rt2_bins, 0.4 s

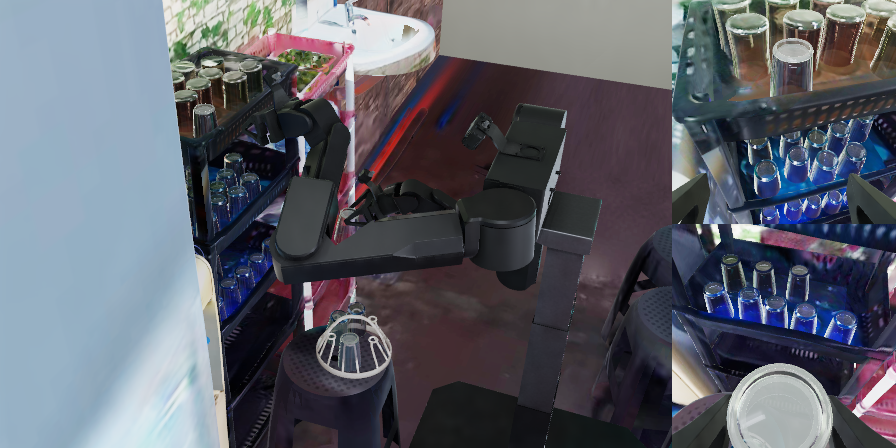R 426 -162 18, 87 16 -47, 20 -98 2, 49. L 550 67 365, 89 -27 -38, -29 -96 1, 71. Camera -167 1402 1137, 31 -76 -56, -93 -38 0

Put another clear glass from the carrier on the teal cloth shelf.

0 189 97 192 138 91 78 238 128 128 128 128 128 128 71
